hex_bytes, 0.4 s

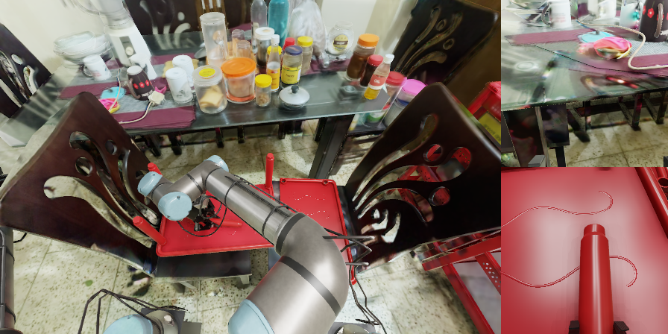R -164 781 319, 51 86 -5, -10 0 -99, 27. L -703 472 356, 5 52 85, 100 2 -7, 87. Camera 909, -3 80 60, 100 3 0

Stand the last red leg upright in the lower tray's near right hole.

8028038067F87F37FBFFD800800800800800800013
